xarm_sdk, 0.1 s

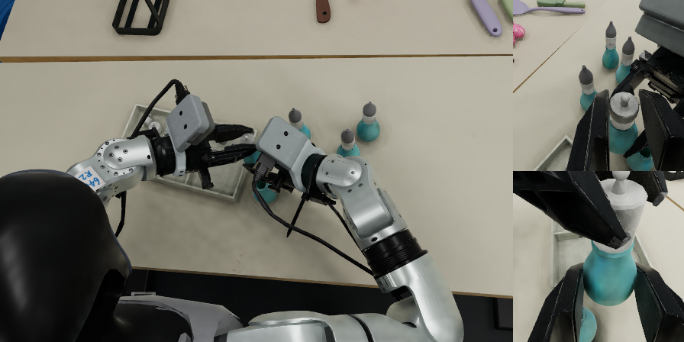R 284 -71 87, 41 83 -37, 90 -45 -1, 30. L 284 -72 143, 34 -85 -39, -93 -37 1, 19. Camera -8 -203 742, 37 18 -91, 4 -98 -18
right.set_servo_cartesian([283.5, -71.4, 86.7, -178.4, -68.3, 62.0])
right.set_gripper_position(314)
left.set_servo_cartesian([283.6, -71.5, 142.9, 179.1, -67.0, -67.3])
left.set_gripper_position(200)

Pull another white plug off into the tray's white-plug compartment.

right.set_servo_cartesian([283.5, -71.3, 86.9, -178.4, -68.3, 62.1])
right.set_gripper_position(0)
left.set_servo_cartesian([283.7, -71.5, 147.7, 179.1, -67.0, -67.3])
left.set_gripper_position(0)
